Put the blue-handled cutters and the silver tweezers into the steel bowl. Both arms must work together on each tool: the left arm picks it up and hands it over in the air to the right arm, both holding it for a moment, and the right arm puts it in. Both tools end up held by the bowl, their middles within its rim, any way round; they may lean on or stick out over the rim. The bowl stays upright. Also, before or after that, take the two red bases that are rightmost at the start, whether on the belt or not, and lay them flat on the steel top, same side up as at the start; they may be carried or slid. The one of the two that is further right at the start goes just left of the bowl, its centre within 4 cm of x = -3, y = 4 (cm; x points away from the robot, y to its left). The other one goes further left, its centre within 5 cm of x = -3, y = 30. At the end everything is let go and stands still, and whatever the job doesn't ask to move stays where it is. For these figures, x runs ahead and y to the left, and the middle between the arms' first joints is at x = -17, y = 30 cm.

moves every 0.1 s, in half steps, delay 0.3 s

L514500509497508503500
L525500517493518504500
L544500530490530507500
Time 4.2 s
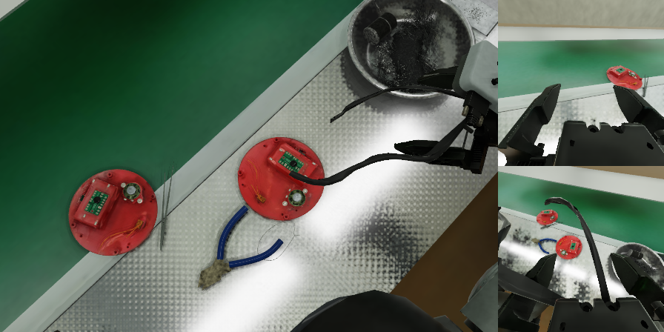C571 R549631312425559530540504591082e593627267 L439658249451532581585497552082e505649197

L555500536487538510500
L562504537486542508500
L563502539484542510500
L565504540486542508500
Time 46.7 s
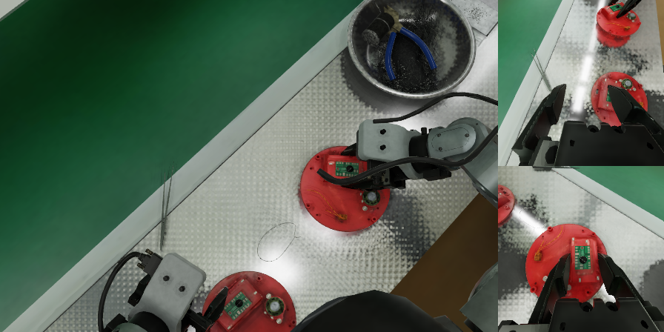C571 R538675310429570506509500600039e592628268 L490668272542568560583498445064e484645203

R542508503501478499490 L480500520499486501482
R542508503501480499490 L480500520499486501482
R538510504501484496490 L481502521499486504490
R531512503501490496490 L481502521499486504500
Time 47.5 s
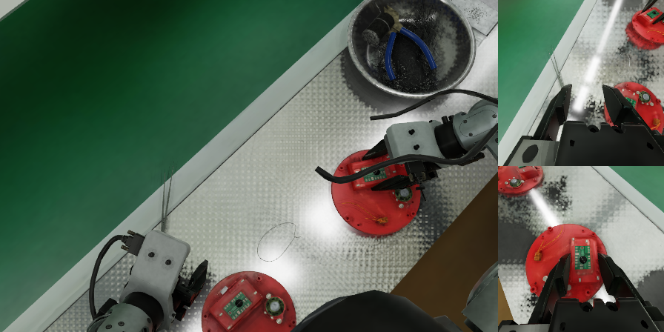C571 R548677309430570486480499598039e591626273 L485669279532569565591497459047e484645210

R513510501 L481500521497484503500
R511508503 L483502520497484503500
R511508503499504496526 L481502521499484504500
R513508501499504496526 L481500521499484504500
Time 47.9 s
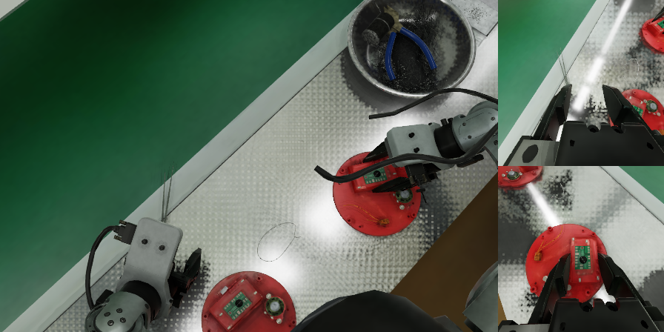C571 R548679309430570486479499598039e590627274 L482669283526571566594497466047e485645213

R513506501497504497522 L481500521496484504500
R511506500497504497505 L481500521496484504500
R513506501497504497500 L481502521496482504500
R510506501497504497500e507490504 L483504520496482504500
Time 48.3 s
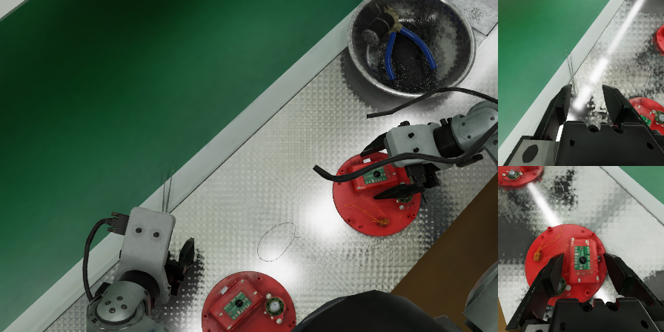C571 R548679309430570486479499598062e590627274 L479670286519572566597497475047e485645217

R511494500e511484503 L480504520496482504500
R510482499 L482504518496484504500
R506480497 L486502514499488504500
R499474501 L490502510499492504500
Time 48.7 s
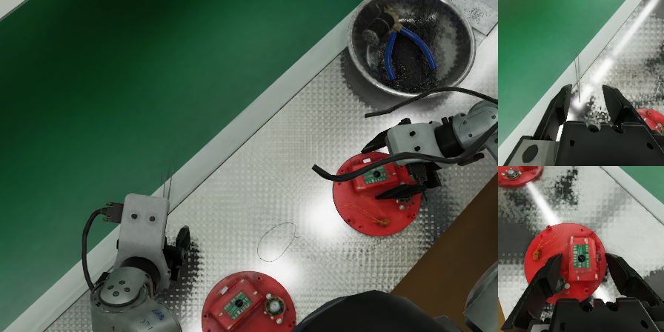C571 R549679310430570486480499598065e590627274 L477671289512574566599497485047e487644221

R496470507 L493500507499496504500
R496468507 L494500508
R497470506 L494498508501496504500
R497470506 L496498510
